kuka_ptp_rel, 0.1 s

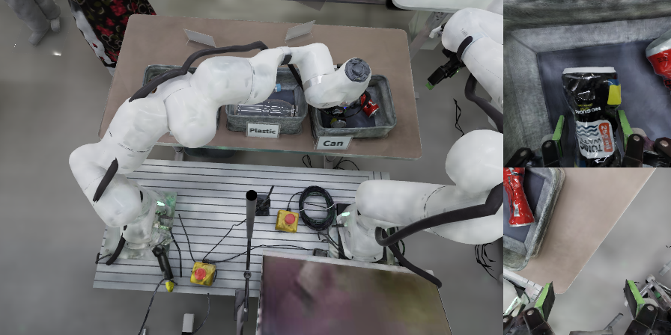R joints -1 -19 -19 -132 -6 114 -50, 417 -583 191, 0 0 -100, 58 -82 0, 87. L joints -49 47 -21 -72 29 125 -82, 383 -290 30, 22 -10 -97, 10 -99 12, 59. Camera -202 4 1004, 33 1 -94, 6 -100 1

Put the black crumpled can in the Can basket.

R: GRIP(86.8)
L: PTP_REL {A1 0.13, A2 -1.04, A3 -0.30, A4 -0.52, A5 -0.18, A6 -0.49, A7 0.01}
L: GRIP(59.1)
